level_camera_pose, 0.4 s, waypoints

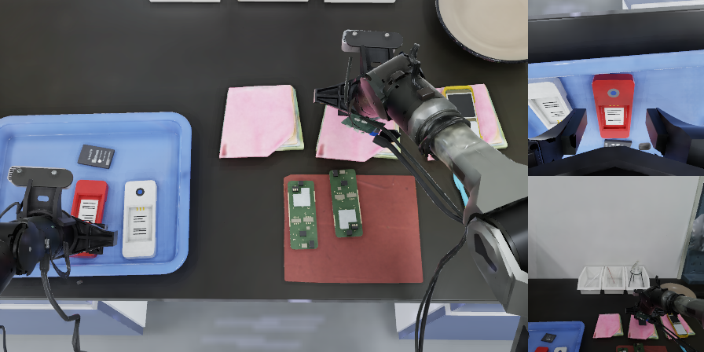R 149 794 446, 0 91 40, -100 -2 5, 33. L -286 802 242, 2 93 38, -100 0 6, 65. Camera 854, -1 93 38, 100 1 0
R537698362500591540400498505033 L429701310502593538400500506065

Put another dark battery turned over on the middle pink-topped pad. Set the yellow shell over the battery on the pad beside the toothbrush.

R537701361501593538400499505000 L428704310502594533400500506066
